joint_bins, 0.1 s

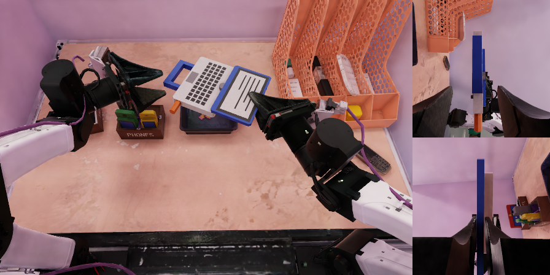R joints 34 63 26 36 12 94, 317 -99 250, 93 35 -5, -7 4 -100, 8. L joints -4 90 45 39 53 -86, 373 125 239, 56 -83 -8, 6 -5 100, 59. Camera -24 18 701, 48 -1 -88, -1 -100 0

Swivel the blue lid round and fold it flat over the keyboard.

128 128 128 128 128 128 0 128 128 128 128 128 128 174
